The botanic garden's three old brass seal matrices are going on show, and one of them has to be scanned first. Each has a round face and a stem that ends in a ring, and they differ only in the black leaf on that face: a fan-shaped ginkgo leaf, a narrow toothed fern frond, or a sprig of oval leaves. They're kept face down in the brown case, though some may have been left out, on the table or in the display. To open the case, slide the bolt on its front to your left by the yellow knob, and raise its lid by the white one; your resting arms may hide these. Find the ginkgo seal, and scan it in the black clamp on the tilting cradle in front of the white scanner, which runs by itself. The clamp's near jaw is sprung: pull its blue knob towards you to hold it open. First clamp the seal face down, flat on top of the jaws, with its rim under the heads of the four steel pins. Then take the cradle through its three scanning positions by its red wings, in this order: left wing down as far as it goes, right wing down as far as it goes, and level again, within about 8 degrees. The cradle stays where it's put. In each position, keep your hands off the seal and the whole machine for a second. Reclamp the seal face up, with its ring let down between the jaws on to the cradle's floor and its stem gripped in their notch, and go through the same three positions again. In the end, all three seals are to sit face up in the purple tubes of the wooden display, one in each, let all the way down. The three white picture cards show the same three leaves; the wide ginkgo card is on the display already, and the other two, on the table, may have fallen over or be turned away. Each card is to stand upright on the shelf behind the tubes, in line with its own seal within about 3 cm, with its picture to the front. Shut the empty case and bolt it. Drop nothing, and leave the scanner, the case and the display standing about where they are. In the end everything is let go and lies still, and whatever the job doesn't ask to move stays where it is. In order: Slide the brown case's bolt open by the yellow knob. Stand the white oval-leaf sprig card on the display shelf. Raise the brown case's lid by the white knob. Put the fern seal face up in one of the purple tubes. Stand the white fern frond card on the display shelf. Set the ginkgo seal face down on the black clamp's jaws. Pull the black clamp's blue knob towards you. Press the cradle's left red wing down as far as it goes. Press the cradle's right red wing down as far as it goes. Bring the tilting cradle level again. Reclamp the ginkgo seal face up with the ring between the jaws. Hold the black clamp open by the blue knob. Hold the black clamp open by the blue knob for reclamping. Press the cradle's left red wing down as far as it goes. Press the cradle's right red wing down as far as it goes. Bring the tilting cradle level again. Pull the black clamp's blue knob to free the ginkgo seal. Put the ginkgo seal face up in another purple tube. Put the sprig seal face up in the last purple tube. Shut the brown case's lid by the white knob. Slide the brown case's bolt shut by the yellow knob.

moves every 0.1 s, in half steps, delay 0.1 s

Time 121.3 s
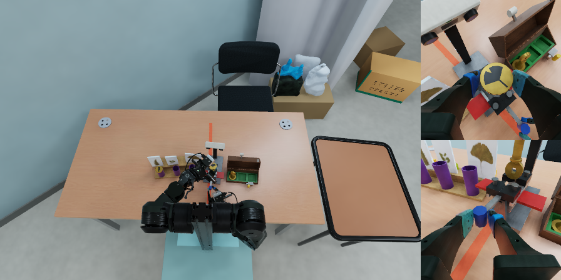C560 R495809353456516588590500544017e540757284 L499787376557558557569503428039e436756305

L429486524500488497490
L422498522499488498490
L447498515502492499490
R502500512 L449502516500492500490
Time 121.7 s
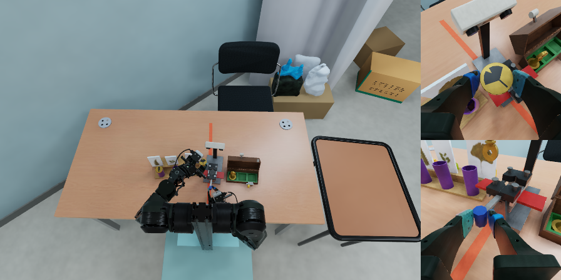C560 R495809353456517588590500544017e540757284 L487784380554558562574502433039e430754304

R503500526 L441506517499490498490
R505500535 L436512519500488500490
R505500537 L449516513499492498490
R503498526500502500517 L472520507
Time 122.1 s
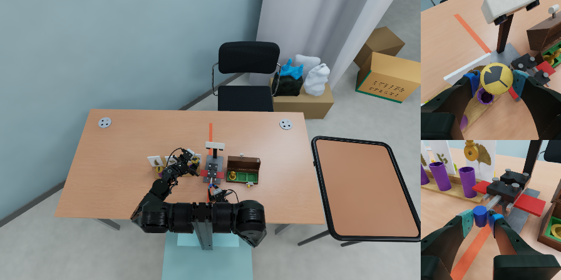C560 R496809358455516588589500545017e541757286 L476786383551558564578500437039e426753303

R501498514500502500517 L482524507
R509494492500504500514 L491516502
R526492481500508500500 L496506501
R539488478492512499512 L500496500
